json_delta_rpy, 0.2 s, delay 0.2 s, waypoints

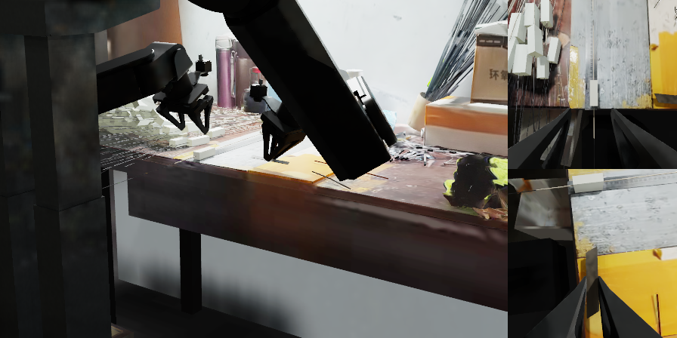R 477 35 39, 6 49 -87, 99 -11 0, 17. L 460 219 76, 48 1 -88, 1 -100 -1, 59. Camera -688 -714 384, 80 54 -26, 56 -83 1

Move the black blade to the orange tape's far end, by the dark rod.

{"right": {"position": {"x": 3.0, "y": -0.7, "z": 6.6}, "rotation": {"roll": 0.7, "pitch": -1.0, "yaw": 0.0}, "grip": 0.03}, "left": {"position": {"x": -0.8, "y": -0.3, "z": 1.1}, "rotation": {"roll": -0.2, "pitch": -0.1, "yaw": 0.2}, "grip": 0.60}}
